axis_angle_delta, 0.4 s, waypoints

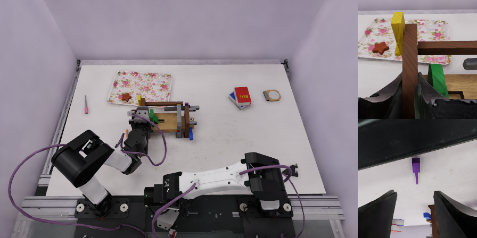R 53 12 64, 17 -5 -98, 35 94 1, 50. L 350 164 126, 100 2 1, 2 -100 -1, 14. Camera -189 24 952, 53 -1 -85, 0 -100 0

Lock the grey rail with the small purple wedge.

right position: 0.1 0.2 -0.4; rotation: -0.25 -0.69 0.68 2.4
left position: 0.0 0.0 0.0; rotation: -0.90 0.02 -0.43 0.1; gripper: 0.0
